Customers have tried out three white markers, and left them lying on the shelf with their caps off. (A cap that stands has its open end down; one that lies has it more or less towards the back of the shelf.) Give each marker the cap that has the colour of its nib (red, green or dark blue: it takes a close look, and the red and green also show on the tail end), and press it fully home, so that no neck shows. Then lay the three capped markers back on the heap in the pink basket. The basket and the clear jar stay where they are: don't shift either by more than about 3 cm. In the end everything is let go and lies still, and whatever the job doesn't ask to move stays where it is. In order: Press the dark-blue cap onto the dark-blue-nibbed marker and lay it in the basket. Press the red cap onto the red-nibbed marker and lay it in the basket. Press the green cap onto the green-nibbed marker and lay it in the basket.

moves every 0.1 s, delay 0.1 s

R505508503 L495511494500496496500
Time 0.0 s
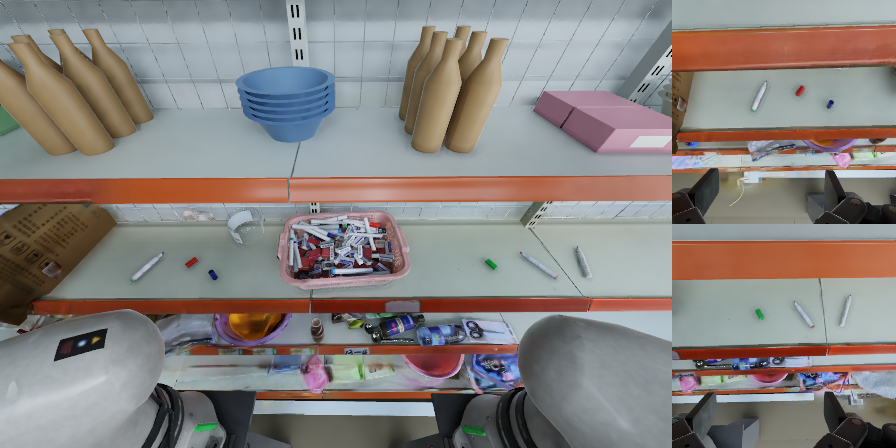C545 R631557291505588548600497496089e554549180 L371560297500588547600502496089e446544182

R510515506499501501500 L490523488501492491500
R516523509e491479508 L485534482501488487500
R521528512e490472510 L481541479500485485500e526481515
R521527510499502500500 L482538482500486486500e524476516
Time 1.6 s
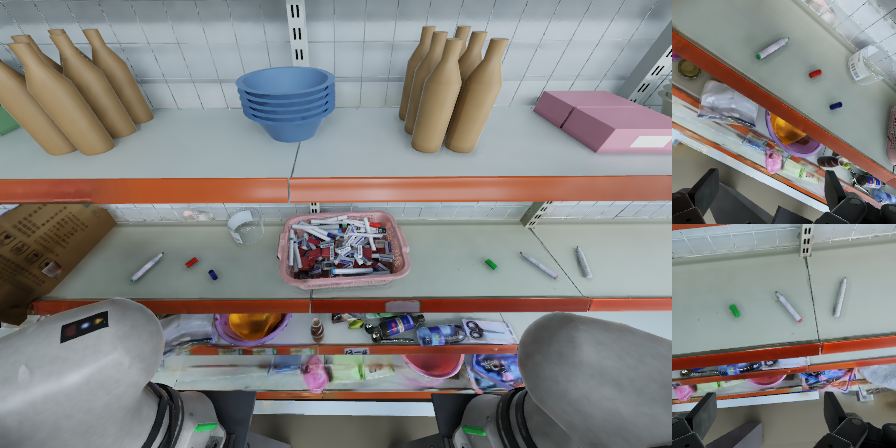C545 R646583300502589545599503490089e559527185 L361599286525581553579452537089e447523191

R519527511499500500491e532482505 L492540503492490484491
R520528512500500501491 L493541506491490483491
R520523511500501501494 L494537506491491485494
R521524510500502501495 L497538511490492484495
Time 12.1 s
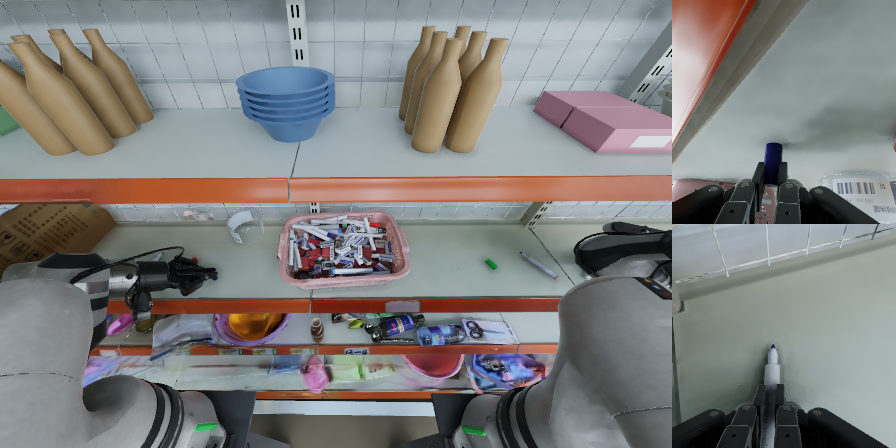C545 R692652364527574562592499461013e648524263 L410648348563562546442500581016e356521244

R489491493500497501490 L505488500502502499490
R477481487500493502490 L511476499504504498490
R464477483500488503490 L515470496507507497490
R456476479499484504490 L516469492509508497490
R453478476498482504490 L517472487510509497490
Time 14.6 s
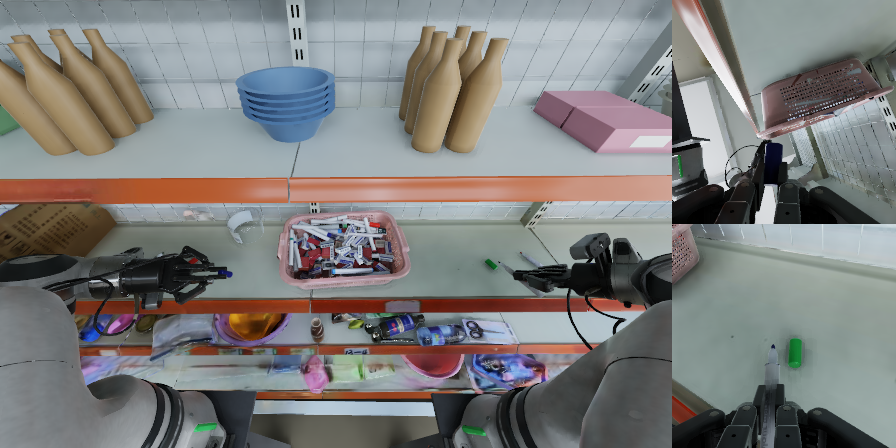C545 R623641342454571554585517550013e635532209 L432621331593528522489465593016e360521228

R446495484502481505490 L516486494514510494490
R446495484502481505490 L517487494514510495490
R460496486501486504490e498518488 L513491498511507496490
R460496486502486505490e498520488 L514491498511508496490
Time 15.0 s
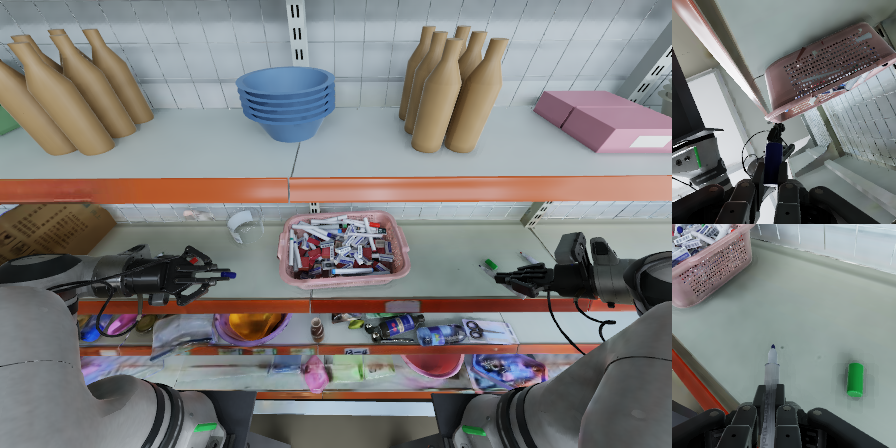C545 R606640338441567546572518567013e635536207 L437618327597522514497455589016e359525227

R458496485502485505490 L515491497512509496490
R452496484503484505490 L517490495513510496490
R462498487502487504490 L513492498511508496490
R460498486502487504490e502521494 L514492498511508496490
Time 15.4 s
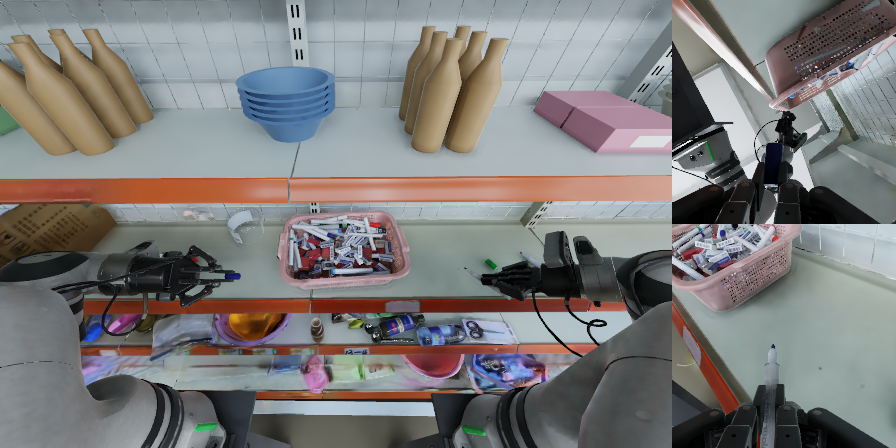C545 R595638336433563539562517577013e636539206 L441615325598519508503448585016e357527228

R457499485502485504490e504523496 L515493497511509496490
R450499484503483505490 L518492495512510496490
R459500488502487505490 L515493497510508496490
R458500488503486505490 L516494497511508496490
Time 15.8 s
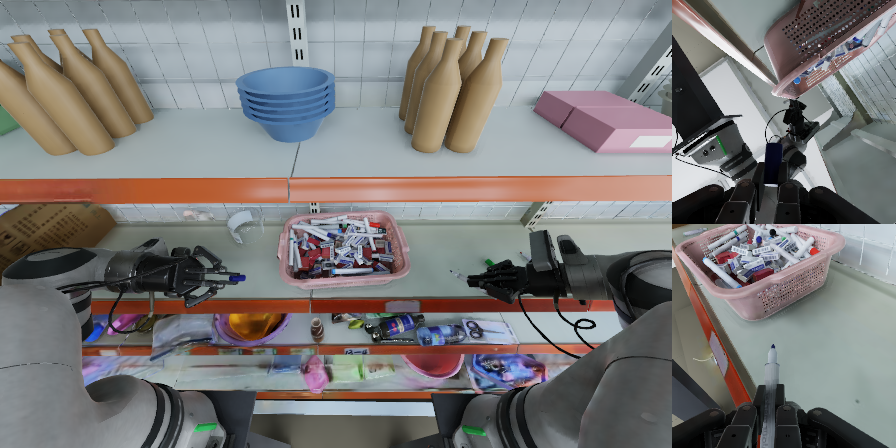C545 R585636334428560534552515584013e636543205 L444614323599516502508442581016e356529229

R456501488503485505490 L517494496512509496490
R449501486503483505490 L519493495513510496490
R459502487502486504490 L516494498511507497490
R458501487502486504490e513526510 L518494498511508497490
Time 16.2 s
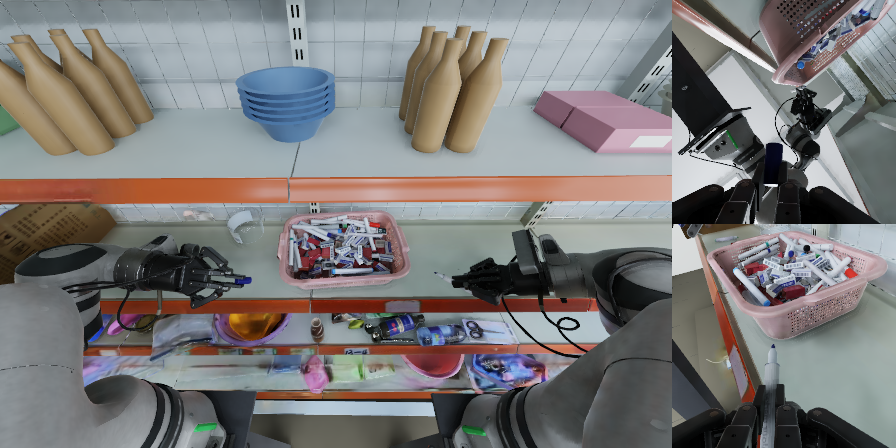C545 R572634332421555527539511591012e639548207 L449613320599514493515435575016e354531232

R457501486503485504490e513529511 L519495496512509497490
R451499486504483505490 L523494494513510497490
R461500488502487505490 L519495496510508497490
R459500489503486505490 L521495496511508497490
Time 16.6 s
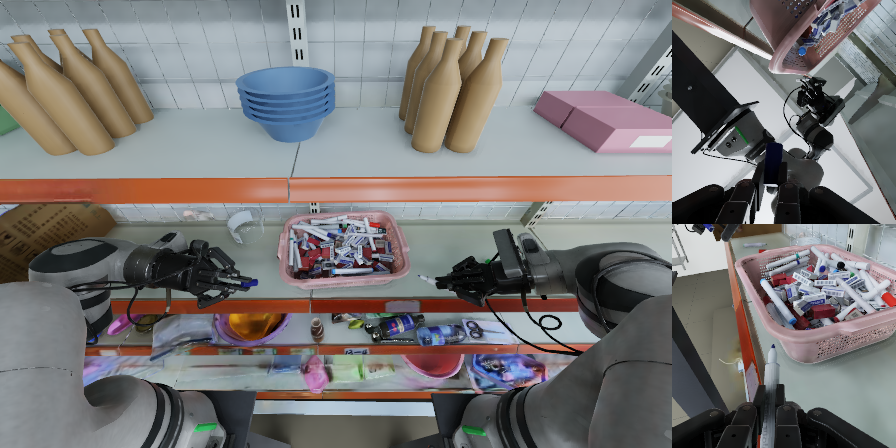C545 R561632330417551520527507596012e643553211 L453612318598514486520429568016e352533235

R457501488503485504490 L522495495512509497490
R451500486505483504490 L525496493513510498490
R447499485505481505490 L528496493514511498490
R445498485505481505490 L530496493514511498490
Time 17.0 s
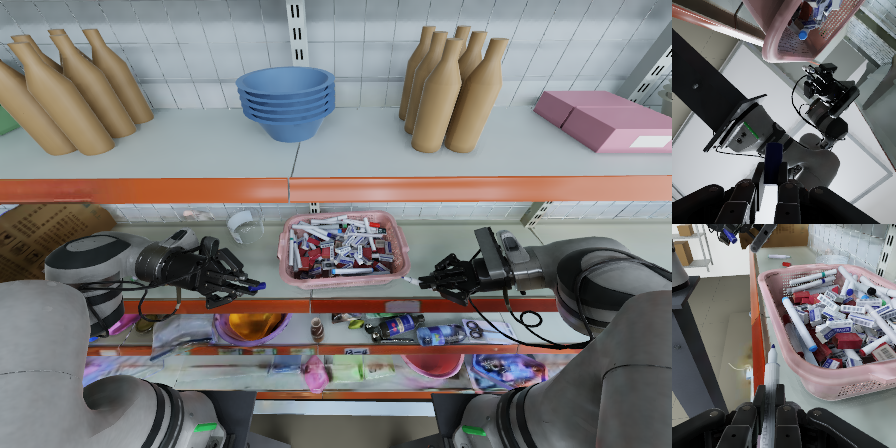C545 R549631329413547512514501599012e647558217 L458612315597515478525424560016e350536239

R446498486505482505490 L530497495514510498490
R461501489503487504490 L524497499512507498490
R462502491504487503490 L525498500512506499490
R461503492504487503490e514517546 L526498500513506499490
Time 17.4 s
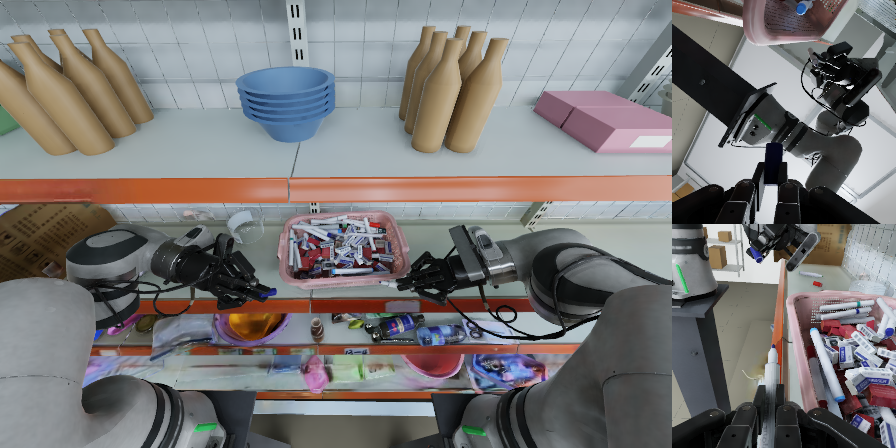C545 R535628326410543501498494600012e653564228 L464612311594516469530419550016e347538245

R455502491505485504490e515516557 L529498499514507499490
R462504492503488503490 L526497500512506499490
R461504491503487503490 L528498500512506498490
R460503491503487503490 L530499501512507498490
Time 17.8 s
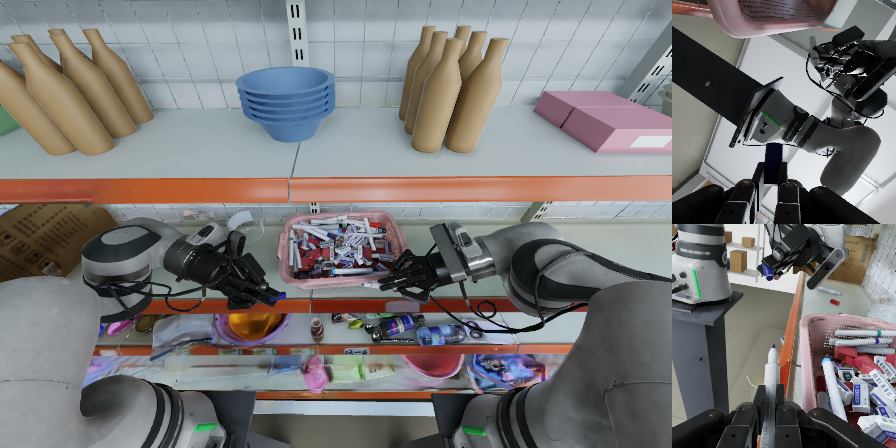C545 R524625324409540493487486598012e656568240 L469613309591519463534415540016e346540250

R459502490504487503490e505510561 L531499500513507498490
R462503492503489502490e503505559 L529498501512506498490
R467504492502490501490 L527498503510504498490
R474504491501492500490 L525498505509503498490
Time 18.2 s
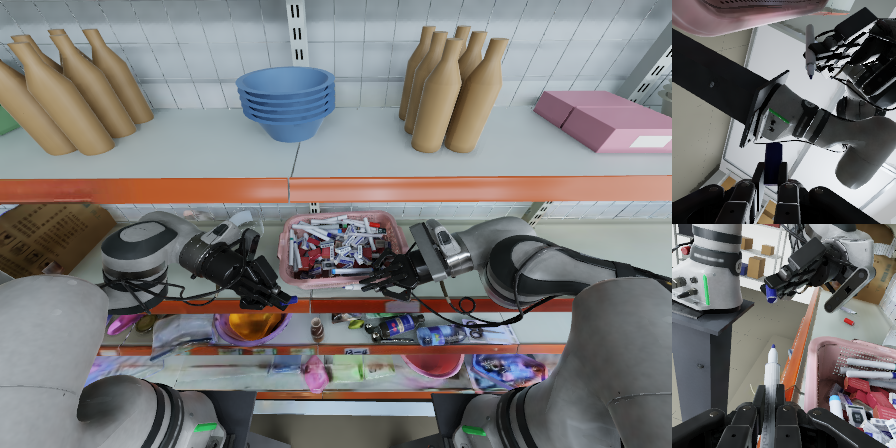C545 R512624323408537486477480595012e658571254 L475614308588522457537412531016e345542258

R479503493500493500490 L522498506508502498490
R484503494500495500490e498493533 L521498506507501498490
R487503495499495500490e497490530 L519497507507500498490
R488504494499496500490 L517497507506500498490e496520508
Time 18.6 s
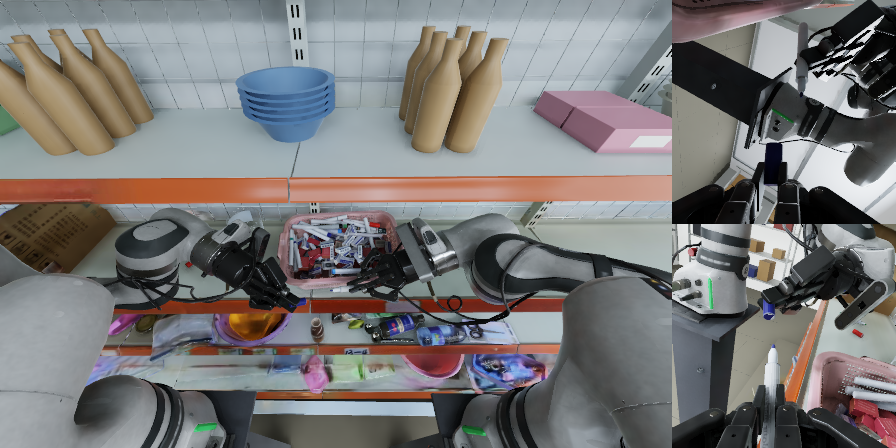C545 R506622321408536482473477593012e657571264 L479614307586524454538411526016e345543263

R490507493499495498490 L516497507506500497490e496521506
R492508492499495498490 L516496507505500497490
R493508492498495497490 L516496508505499497490
R495508494498496497490e497483523 L515497508504499497490
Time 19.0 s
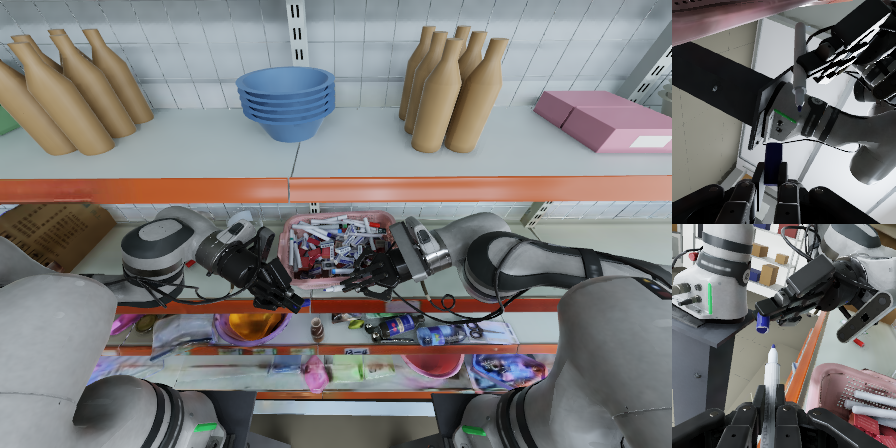C545 R502621321408535480470475592012e657570270 L481615307585525453539410522016e345544266

R497507495498497498490e497483519 L513497508504498498490
R499509495498498497490 L511496508503498498490
R501511494498498496490 L510496509503498498490
R502511493498498496490 L509496508502498498490
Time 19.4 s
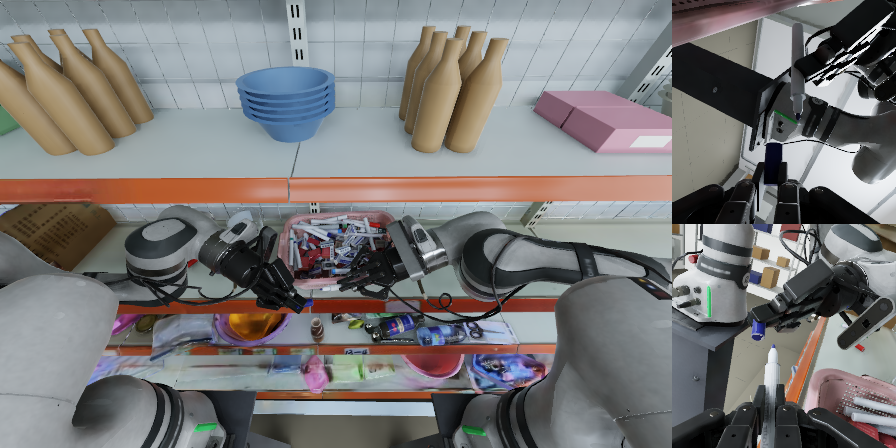C545 R500621321408534480470474592012e656569273 L482615307584526453539410521016e345545267

R502510493497497497490 L509496508502498498490
R502508494498498497490 L509496507502498498490
R501506495498498498490 L507496505
R501504497 L504497503
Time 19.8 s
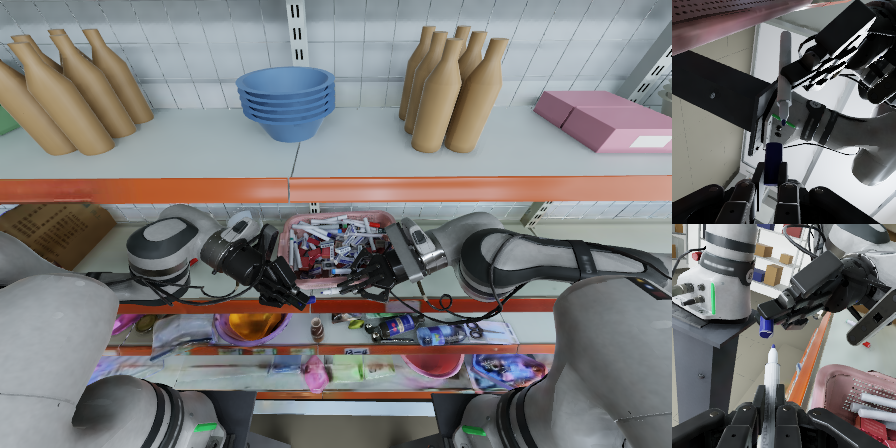C545 R501623320409536478468476592012e656567275 L484614308585526455537409519016e344547267

hold
hold
L498502500
L498502500
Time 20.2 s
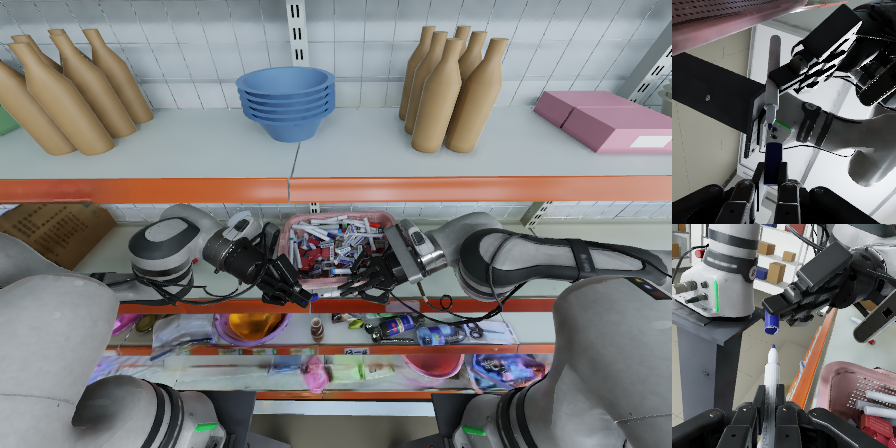C545 R501624319410537477468477592012e656566275 L485614309586525455536409519016e344549267

L498502499
L498501499
L499501499
R499498500 L499501499
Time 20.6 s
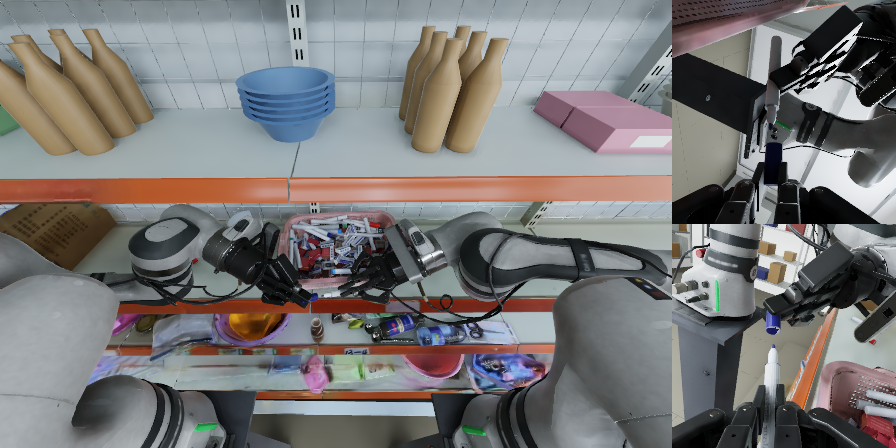C545 R501624319410537477467477592012e656566275 L485614309586525455536409519016e344549267

R499498501 L499501499
R499498501 L499501499
R498496500 L499501499
R496494499 L499501499
R494493498 L499501499
R493493496 L499501499
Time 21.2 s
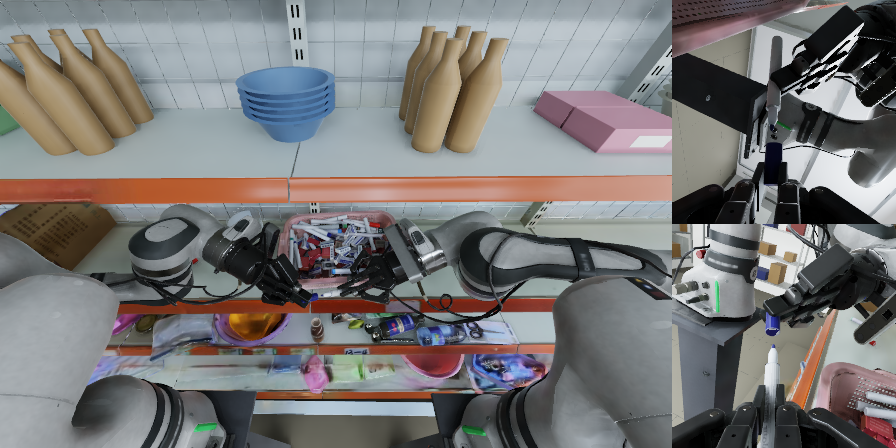C545 R501623319410536477467477591012e656566276 L485614309586525455536409519016e344549267

R494495496e498492507 L499501499
R495496496e499492507
R496497497
R497499498
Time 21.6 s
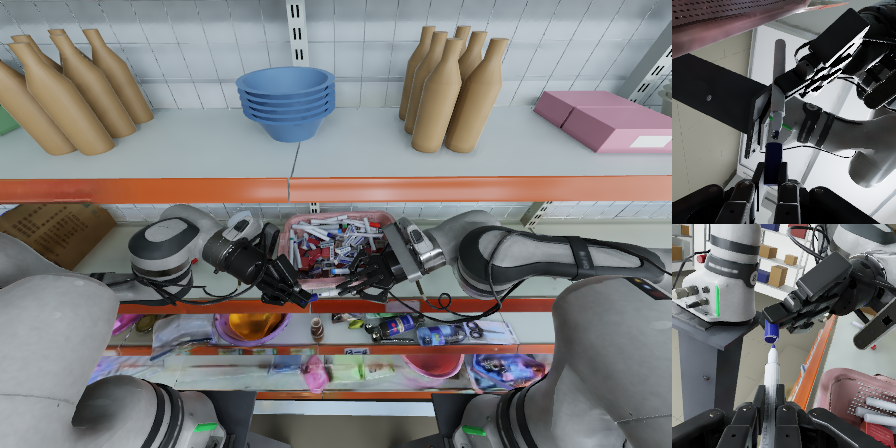C545 R500622319410535476466477591012e656566276 L485614309586525455537409520016e344549267

R498500498
R499500498
R500501498
R501502498
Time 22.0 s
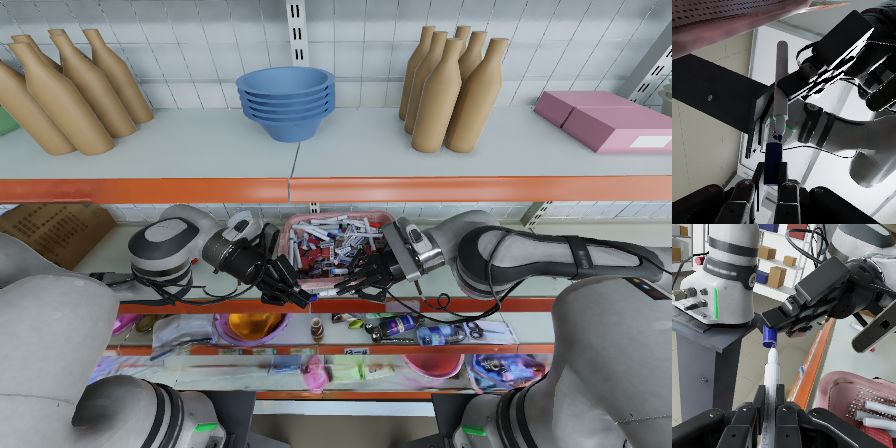C545 R499621319409535476467477592012e655565277 L484614309586525455537409520016e344548267

R501502499
R501502499
hold
hold
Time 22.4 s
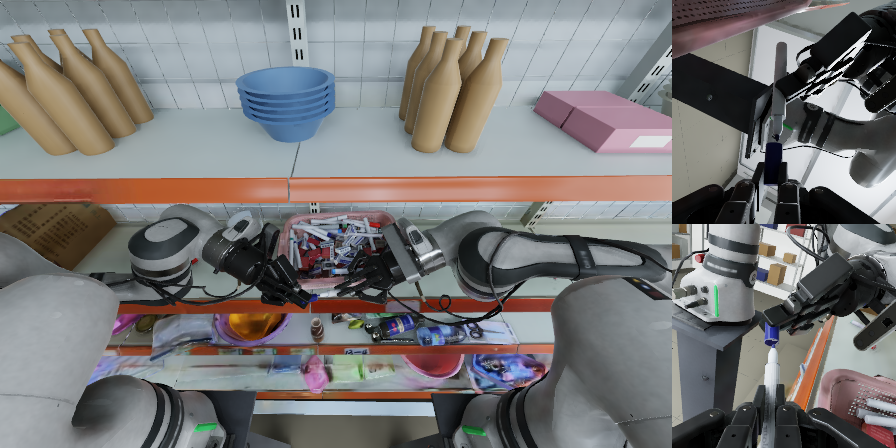C545 R499622318410536477467477592012e655564278 L484614309586525455537409520016e344548267

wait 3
R498500500
R497501499
R495500498
R494499497
R492497496
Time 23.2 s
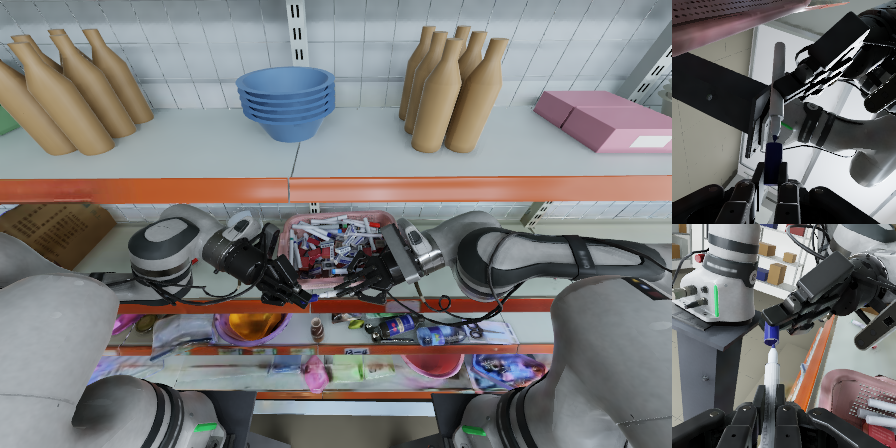C545 R499622318410536477467477592012e655563278 L485614309586525455537409519016e344548267

R491496495
R491496494
R490495494e496493512
R486491492501500501490e495495514 L502500502
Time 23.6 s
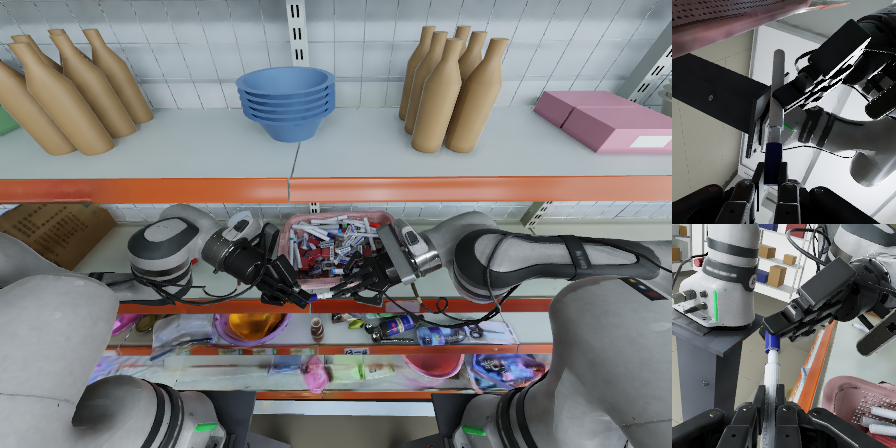C545 R496621317410536476467478592012e654563281 L484614309586526455537409519016e344548267

R483488489500499502490 L504501505500498499490
R482484487499499503490 L506502508501497499490e499509503
R479479483498498505490 L509502512501496499490
R477475480498497507490 L511502514502495499490
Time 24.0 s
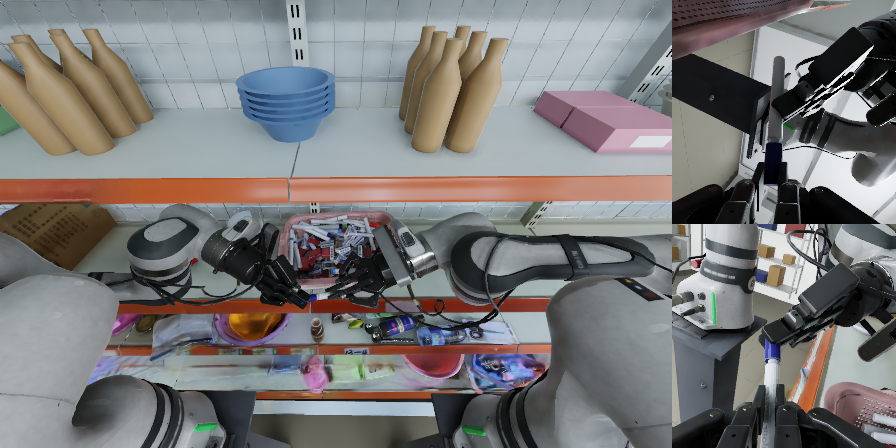C545 R494620316410536477468478592012e653562284 L484614309586526455538409519016e344548267

R475472478498496508490 L513502516502495499490
R477473480498497508490 L512502516502495499490
R477473480498497508490 L512502516502495499490
R482478483498497506490 L510501513501496499490
R485481486499497505490 L509501510501497499490
R488484488499498504490 L507500508
R490487490499498503490 L506500507500498499490
R492488491499498503490 L506499505
R493490493500499502490 L505499504500499499490
R495492495e499500502 L504499503
R497494496500499501490 L503499501e498513499
R498496497501499500490 L502498500500500498490e497513498
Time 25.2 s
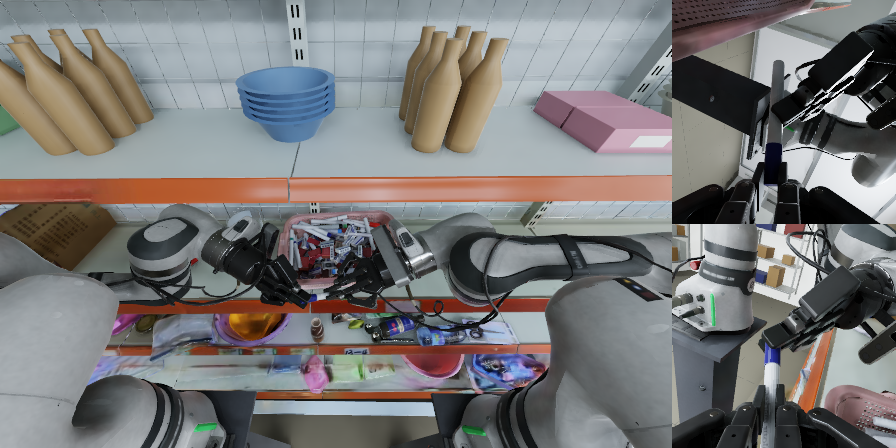C545 R493620315409536477468478592012e653561285 L484615309586526456538409519016e344548267

R498496498 L502498500
R498495498 L502498501
R498495499 L502498501
R498495499 L502498501
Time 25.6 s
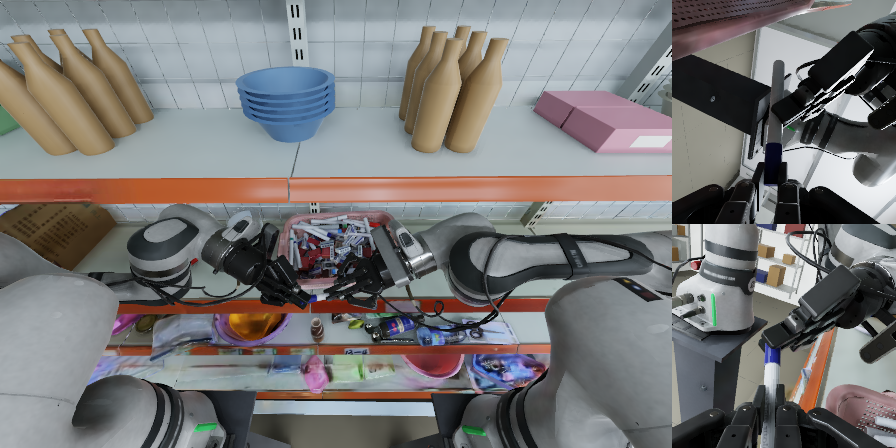C545 R493620315410536477468478592013e653560285 L484615309585527456538409518016e344548267

R498495499 L502497501
R498495499 L502497501
R498495498 L502497501
R498496498 L502498501
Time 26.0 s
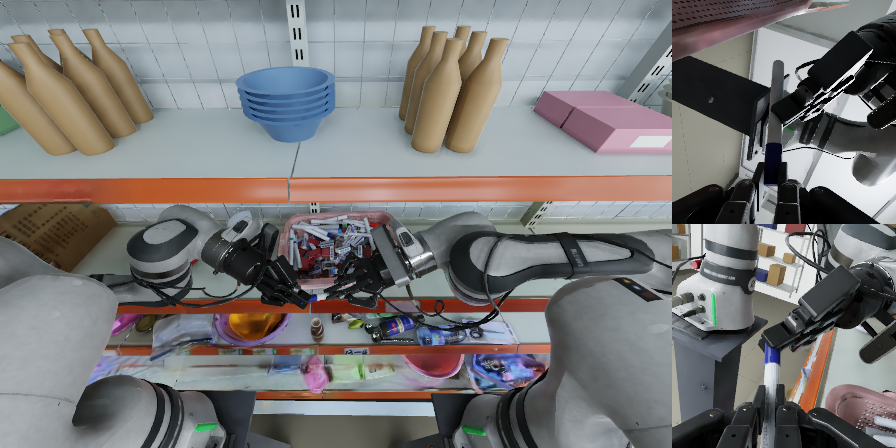C545 R493620315410537477467478592013e653560285 L484615309586526456537409518016e344549266

R498497498 L502499501
R498497498 L502499501
R498497498 L502499501
R498498498 L502500501
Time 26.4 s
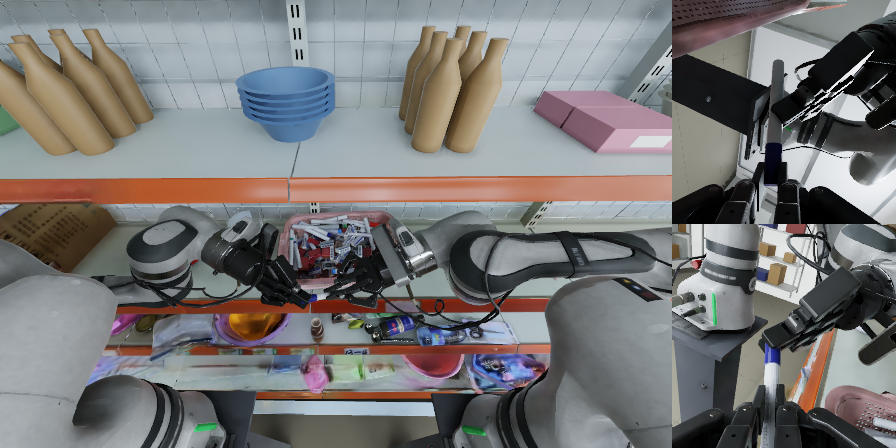C545 R493619315410537477467477592013e653559285 L484614309586525456536409519016e344551266

R498498498 L502500501
R498498498 L502500501
R498498498 L502500501
R498498498 L502500501
R498498498 L502500501
R498498498 L502500501
R498498498 L502500502
R498498498 L502500502500500501530
R498498498 L502500502500500501530
R498498498 L502500502500500501529
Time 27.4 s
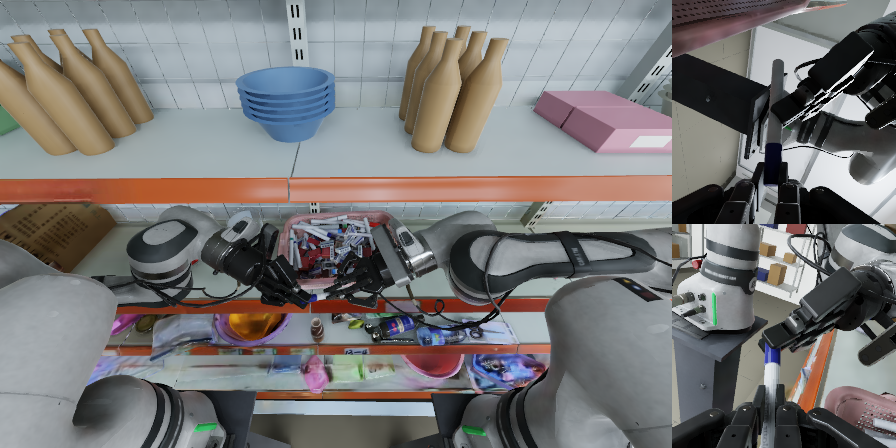C545 R493619314410536477467477591013e653559285 L484614309586524456536409519021e343551266

R501501502 L500501502500500501519
R503503506 L498503502500500502510
R503504507 L497504502
R503504506 L497503502
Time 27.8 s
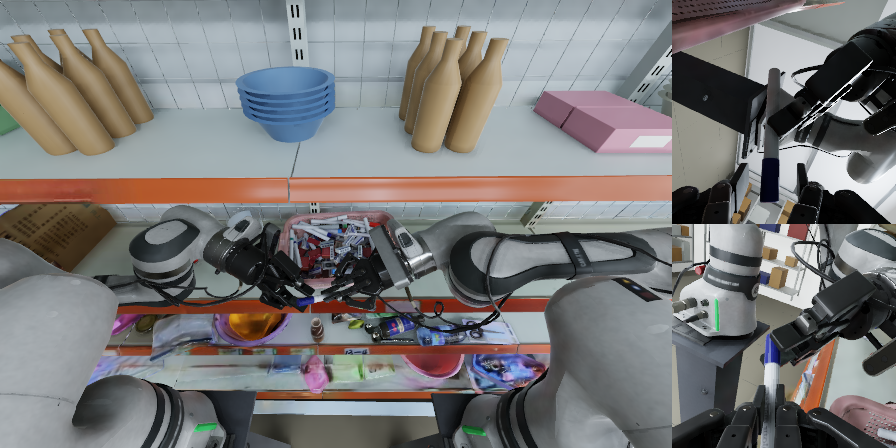C545 R492618313410535476467477591013e653559286 L485613309586524455535409520045e343552266

R503503505 L498503501
R502502503 L498502500
R501501501 L498502498
L498502498
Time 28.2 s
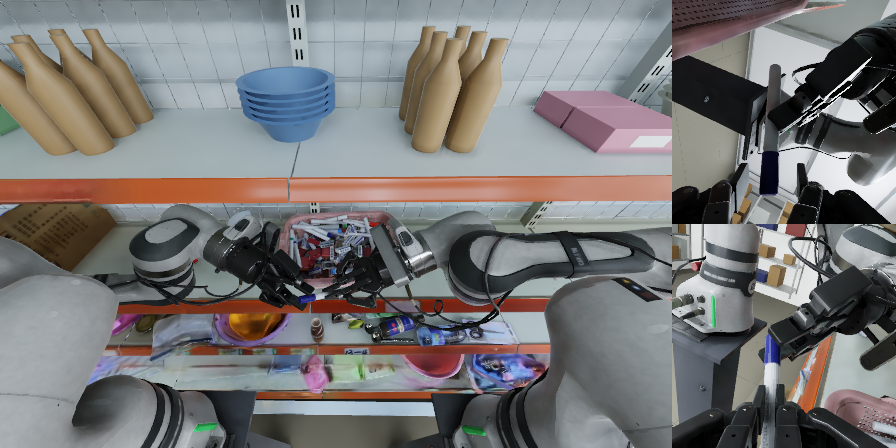C545 R493619315410536477467477592013e653559286 L485614310586524456536409520045e343552267

L498502498
R501501498 L499502498
R501501498 L491498501
R501501498 L483495505
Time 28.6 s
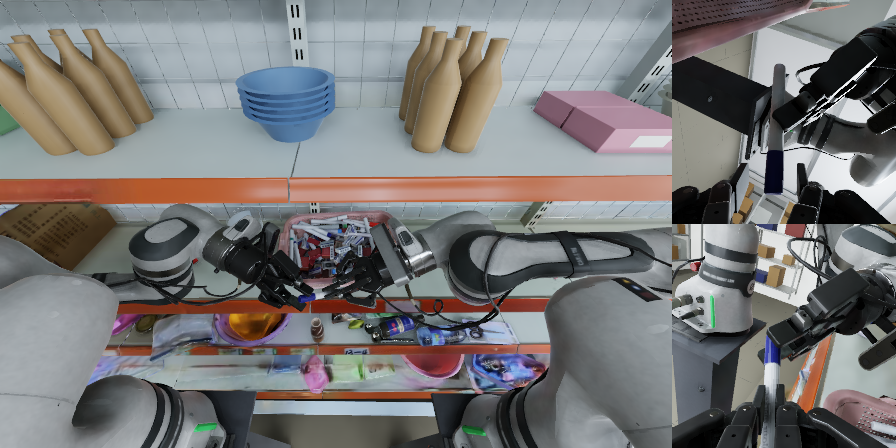C545 R493618315409536477467477592013e653560286 L485614310586526456537409520045e344551267

R501499510502503502490 L470491507499500497500
R501497522505507504490 L459488506498500496500
R502495536509512506490 L454487504498499494500
R502494546511515508490 L454486502499499493500
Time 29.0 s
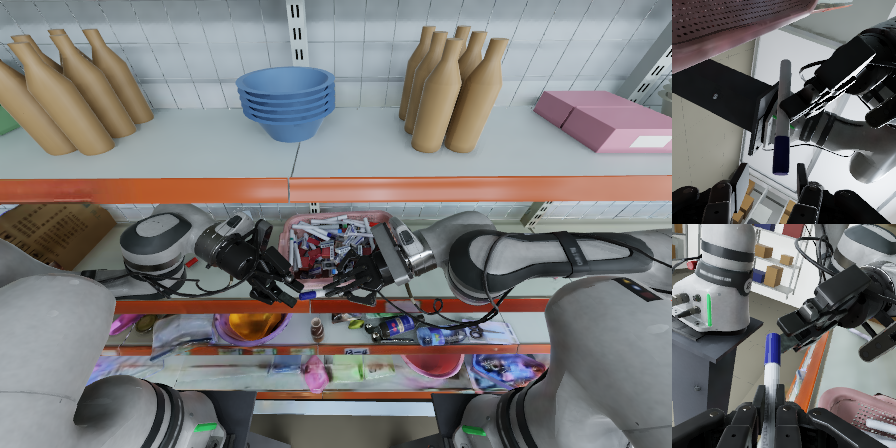C545 R493618318408535480470475592013e653561285 L478613312585526455538410521045e344549263

R502494541511513507490 L463487499500499493500
R502495543511512506490 L467487497500500493500
R503495546511513505490 L469488495500501493500
R503496548511513505490 L469488495500501493500
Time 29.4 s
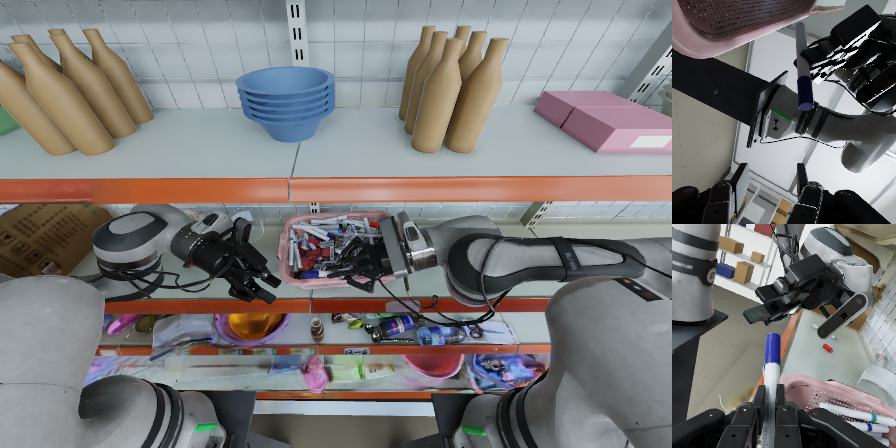C545 R494618330405531495484465592013e653565285 L467611312587522456535409524045e344548253

R504499549511512503490 L477490496500501494500
R504502550510511502490 L484492496501501495500
R503503548510510501490 L491494496502501495500
R503505549509509500490 L495494496502501496500
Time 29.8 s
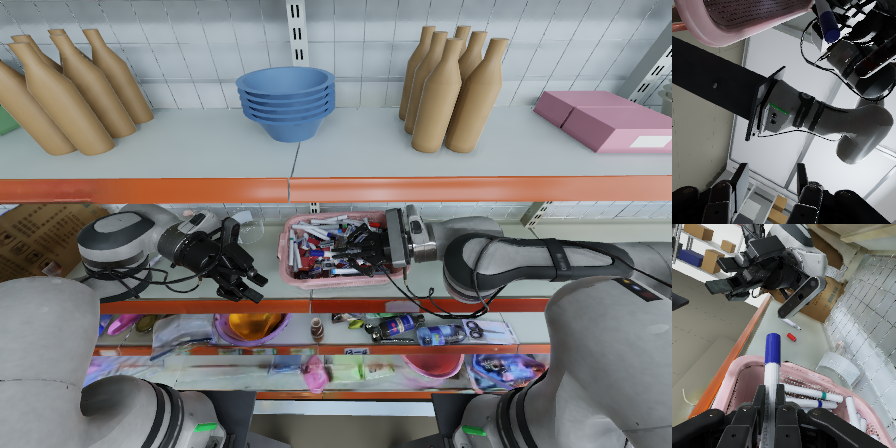C545 R497618344404528509496457590013e653568285 L462610312588520456533409525045e344548248

R503507550509509499490 L495494496502501496500
R504507549508508499490 L495494496501501496500
R504507547508508498490 L495496497501501496500
R503506542508507498490 L496498499
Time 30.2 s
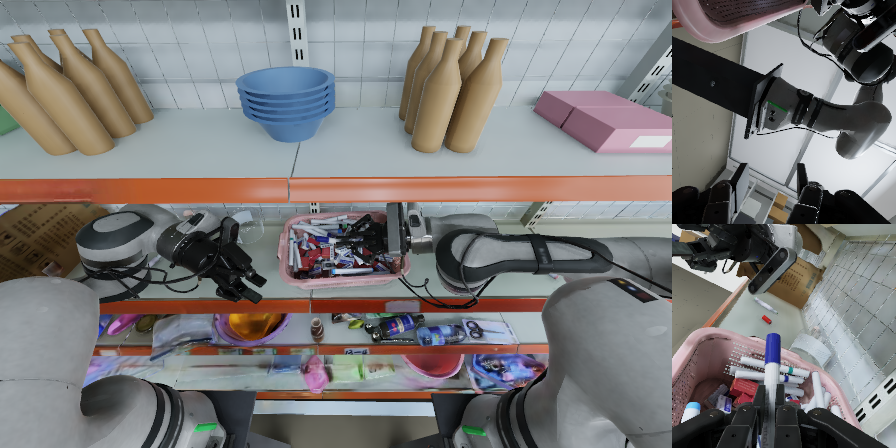C545 R500621357406528518503453588013e651570290 L461609311587519455532408524045e344548248

R501504537507506499490 L498499500
R500503531507505499490
R499501527506504499490
R498498521506503500490
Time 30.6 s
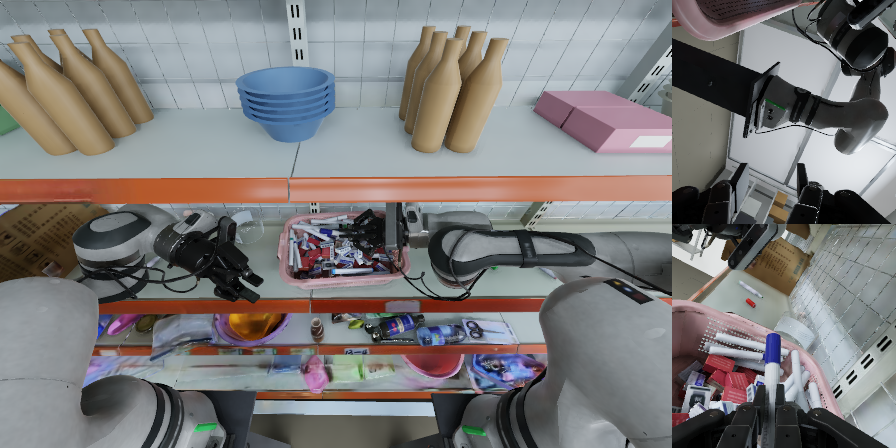C545 R502624367407529524507450586013e649571293 L460608311588517455530407523045e344548247

R498499517506503500490
R497498514505503500490
R497499513505503500490 Le499505497
R497500512505502500490 Le499505497
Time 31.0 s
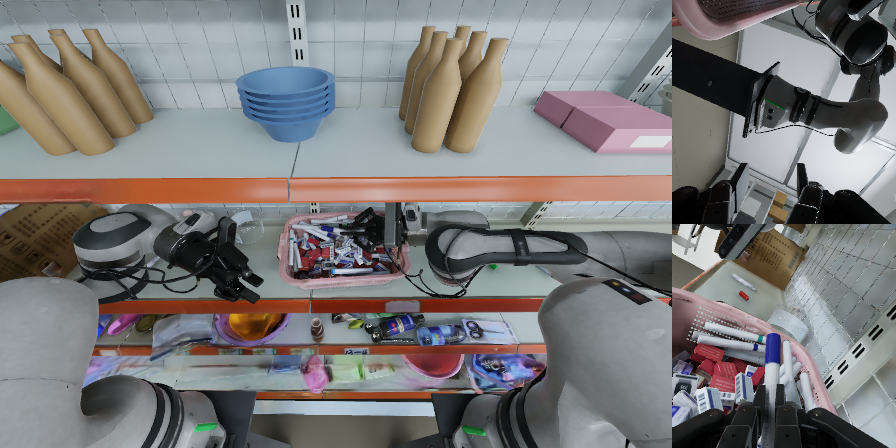C545 R503626370408529526508449585013e648572294 L460608311588517455530407523045e344548247

R497501513505502500490
R497500513505502500490
R496498511505502500490
R496496508505501500490
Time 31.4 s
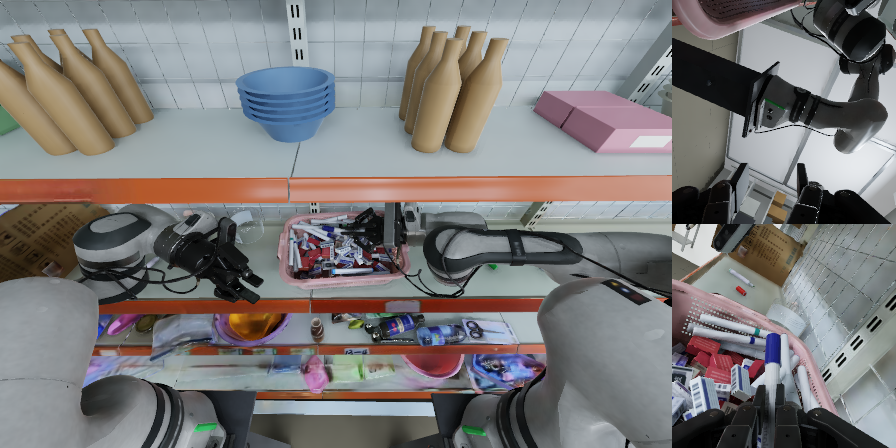C545 R503628372409530527509448585013e648573295 L460608311588517455530407523045e344548247

R495495507505501500490
R496495506505501500490
R496495506504501500490
R497495506504501500490
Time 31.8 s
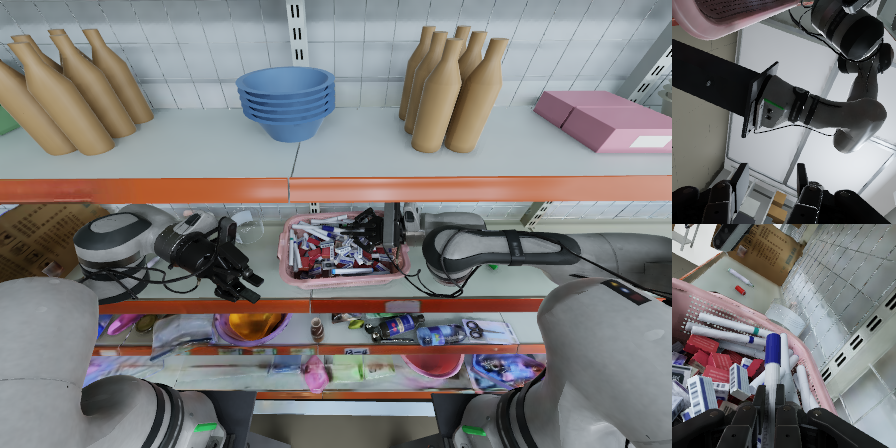C545 R503628373408529528509447585012e647574296 L461608311588517455529407523045e344548247

R497495506503501500490
R497496504
R498497502
R500498501
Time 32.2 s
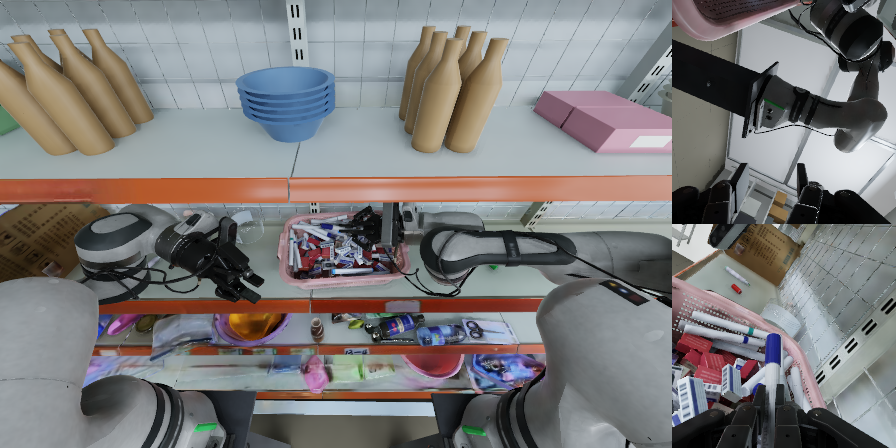C545 R502627374409528529509445583012e647574297 L461608311588517455529407523045e344549247

hold
R502499500
R502499499
R501499499
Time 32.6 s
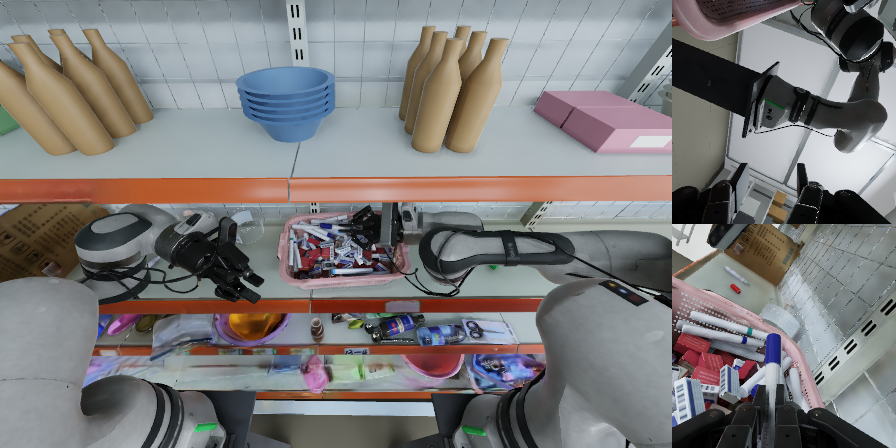C545 R502627374409528530510444583012e646574297 L461608311588517455530407523045e344549247

R501499499
R501499499
R501499499
R501499499
R501499499
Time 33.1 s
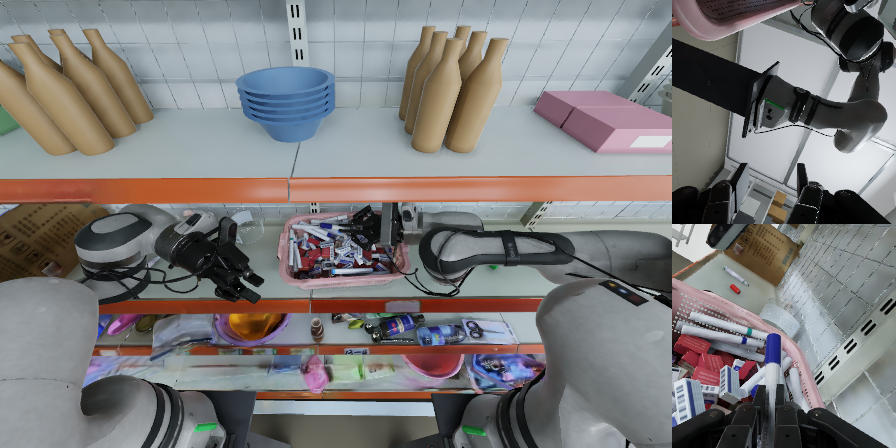C545 R502627374409528530510445583012e646574297 L461608311588517455530407523045e344549247

R501499499500500500515
R501499499500500500515
R501499499500500500515
R501499499500500500507
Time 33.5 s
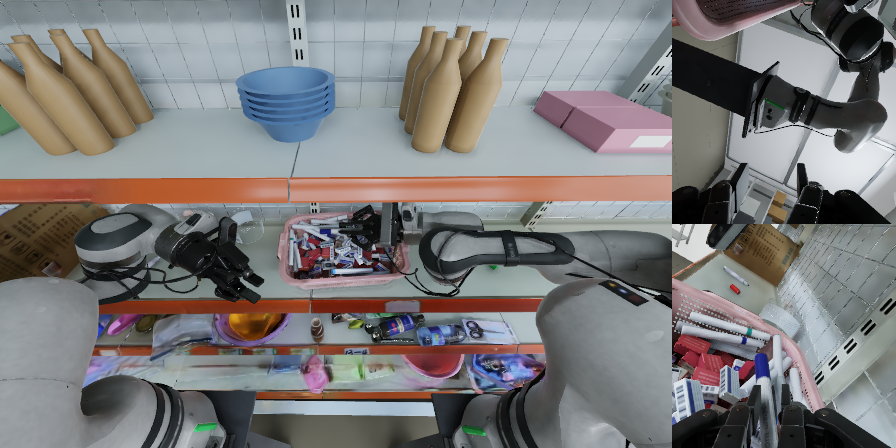C545 R502627374409528530510445583021e646574297 L461608311588517455530407523045e344549247

hold
hold
hold
hold
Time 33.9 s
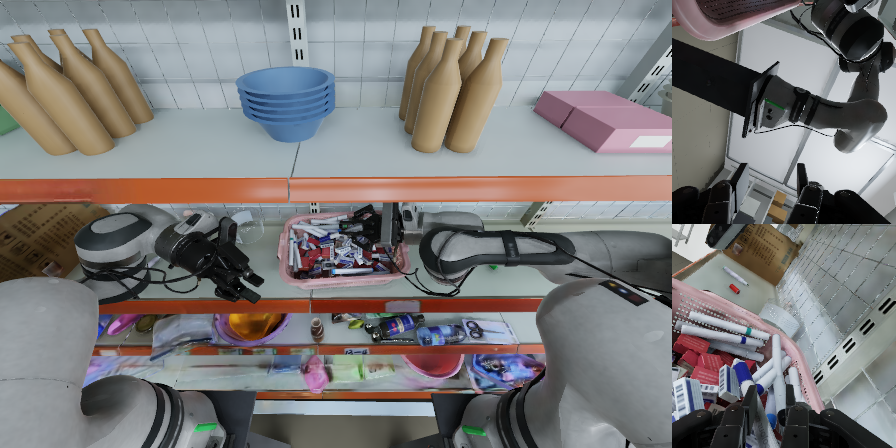C545 R502627374409528530510445583028e647574297 L461608311588517455530407523045e344549247

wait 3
R514495496500501499500 L489507501505499502500
R528489493499502498500 L479513503509498503500
R530489492 L477513504509497503500
R538490488498503497500 L472515504512497503500
R541493485497503497500 L469517504514497503500
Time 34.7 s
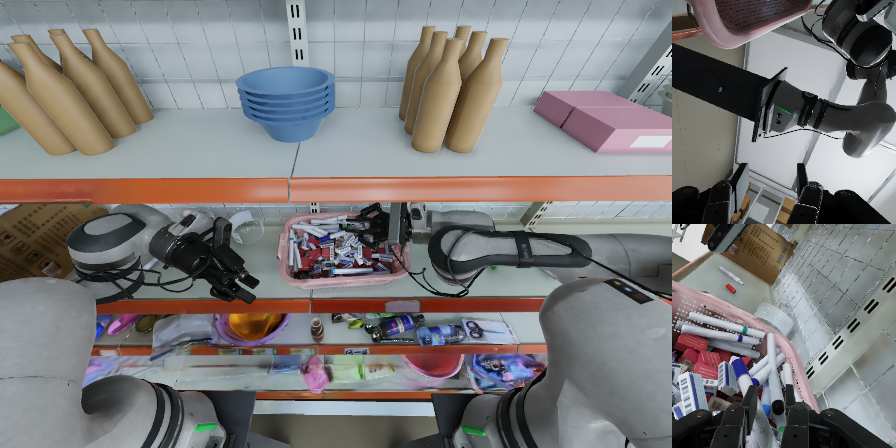C545 R508624374410528532512445582028e650572291 L456611312588522458532407519045e345549244

R544494484496504497500 L466520504516498504500
R535496486496503497500 L472517502513498503500
R537497486495504497500 L472517502513499503500
R538499486495504496500 L471519502514499504500
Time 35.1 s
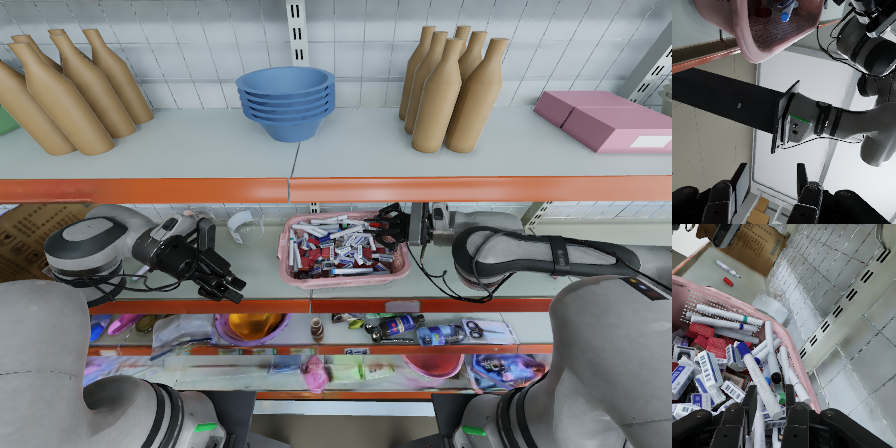C545 R520622371412531537516447583028e655567278 L448616315589529464535407509045e346549237

R542500486494505496500 L468522503515499505500
R535501488495504496500 L472518501512499504500
R537501488495505496500 L471519501513499505500
R539502487495505497500 L470520502514499505500
